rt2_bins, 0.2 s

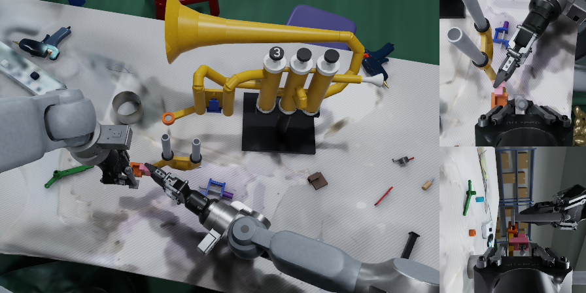R 390 301 170, 38 92 5, 3 -7 100, 35. L 348 328 188, 1 -19 -98, -99 -14 1, 16. Camera 95 58 1046, 41 9 -91, 21 -98 0

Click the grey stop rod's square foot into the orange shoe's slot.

0 128 128 128 128 128 128 255 129 128 128 128 128 128 255
